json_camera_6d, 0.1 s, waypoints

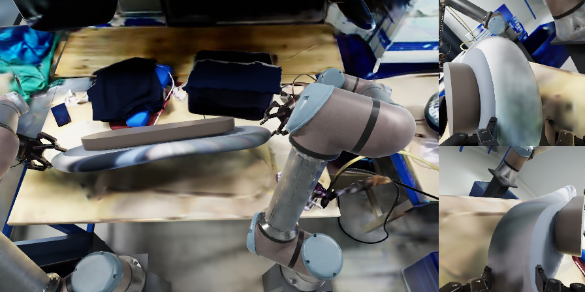R 185 -67 1057, -78 58 25, -62 -77 -16, 55. L -584 47 992, 88 37 30, -42 90 14, 61. Camera 1004, -1 -52 -86
{"right": {"position": [0.185, -0.067, 1.057], "rotation": [-0.100, 0.283, -0.954, -0.620, -0.768, -0.163], "gripper": 0.055}, "left": {"position": [-0.584, 0.047, 0.992], "rotation": [0.217, 0.243, -0.945, -0.417, 0.899, 0.135], "gripper": 0.061}}

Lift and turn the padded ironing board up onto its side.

{"right": {"position": [0.186, -0.063, 1.046], "rotation": [-0.120, 0.013, -0.993, -0.629, -0.775, 0.066], "gripper": 0.016}, "left": {"position": [-0.580, 0.038, 0.969], "rotation": [0.195, -0.025, -0.980, -0.409, 0.906, -0.104], "gripper": 0.021}}
